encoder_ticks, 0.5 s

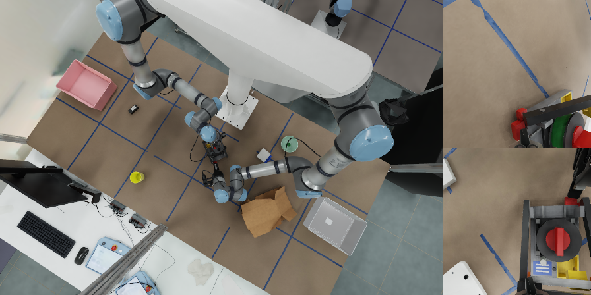R joints 20 -43 100 -99 111 26, 278 34 135, -13 11 -99, 78 -61 -17, 0. L joints -40 -134 -60 -136 -155 -28, 429 96 41, -48 -43 -77, -57 -51 64, 0. Camera 445 151 1362, -10 -6 -99, -50 87 0
2273,1563,3183,917,3315,2340,0,1592,528,1364,502,290,1732,0

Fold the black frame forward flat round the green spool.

2245,1500,3170,1001,3295,2360,0,1555,554,1289,594,258,1779,0
